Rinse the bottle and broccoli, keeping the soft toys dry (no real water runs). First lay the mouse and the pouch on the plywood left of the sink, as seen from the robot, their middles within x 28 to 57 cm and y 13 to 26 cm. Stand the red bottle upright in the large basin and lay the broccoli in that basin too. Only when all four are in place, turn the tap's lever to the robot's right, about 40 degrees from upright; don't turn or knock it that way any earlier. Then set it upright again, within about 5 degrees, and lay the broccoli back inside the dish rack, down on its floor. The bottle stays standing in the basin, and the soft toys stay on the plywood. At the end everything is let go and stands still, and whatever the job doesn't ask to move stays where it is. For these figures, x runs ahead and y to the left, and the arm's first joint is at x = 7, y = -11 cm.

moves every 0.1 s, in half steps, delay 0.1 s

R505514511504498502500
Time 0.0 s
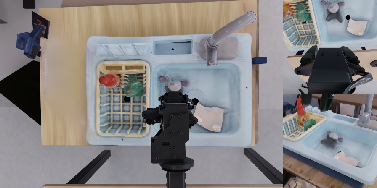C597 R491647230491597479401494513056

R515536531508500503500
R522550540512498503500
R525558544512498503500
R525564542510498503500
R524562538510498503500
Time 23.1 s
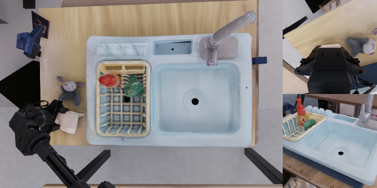C597 R417690227517598495458502409038

R502514500
R502508500498500500518
R500504500498500500518
R500502500498500502515
hold
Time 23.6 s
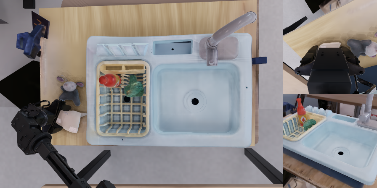C597 R417691227517598494458502409055

hold
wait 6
R496476504
R495454509
R499438512500504500500
R502428516
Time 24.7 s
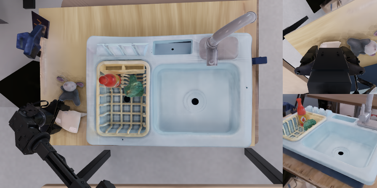C597 R417689226517598492458501409055

R510426519504518504500
R521428524507532505500
R531432525507540505500
R533432525507540505500
R535434524507538505500
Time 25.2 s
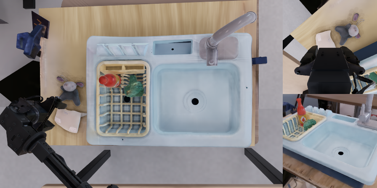C597 R420673230514599492440502420055

R537434524507538505500
R539436524506538503500
R541436526506538503500
R541438524507538505500
R543440523507538505500
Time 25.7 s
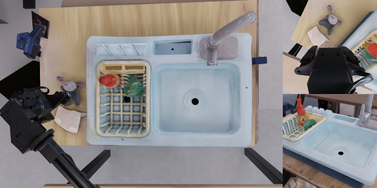C597 R429659236509599493417503444055

R547440525507538505495
R549442527509538505494
R553450528508540503494
R555454528506540503500
R560464530506538503500
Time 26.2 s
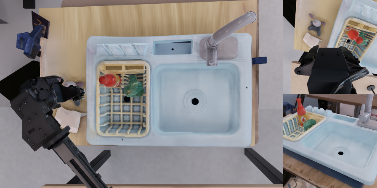C597 R441647243503600497403502478048

R562474531506538503500
R542482520504524504500
R536494518502514502500
R534504516502510502500
R534506514502508502500
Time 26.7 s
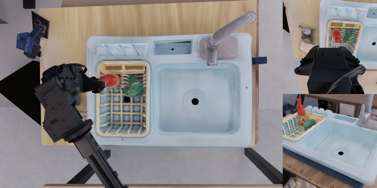C597 R450644248501600499400501496048

R525500509
R515506506
R511512505
R513512505
R513510505
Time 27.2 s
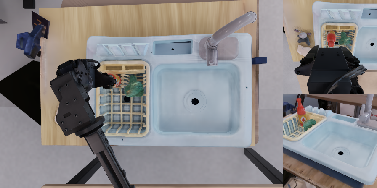C597 R455647250500600499400500500048

R508510501
R506512499
R504510500
R504506500
hold
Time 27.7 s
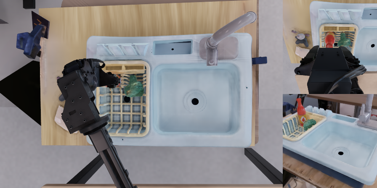C597 R456650250500600499400500500048

R502496502
R502496502
R504496502
R502496500
hold
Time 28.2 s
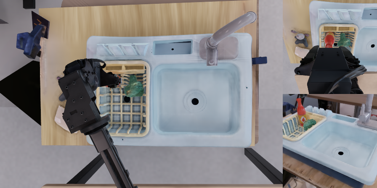C597 R456650250500600499400500500048

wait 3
R500516502
R500530504
R500530502498500498500
R502526500
R500524502
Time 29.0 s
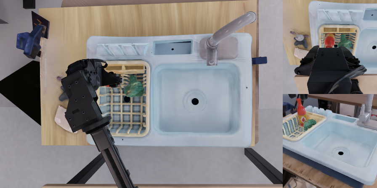C597 R456653251500600500400500500048

R502524500
R502522502
R502514502
R502514502
R502518500
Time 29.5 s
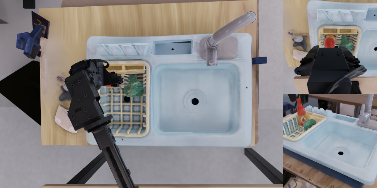C597 R456656251500600500400500500048

R502520500
R502514500500500498460
R502508500500500498460
R500506500500500498466
R500506500500500500484
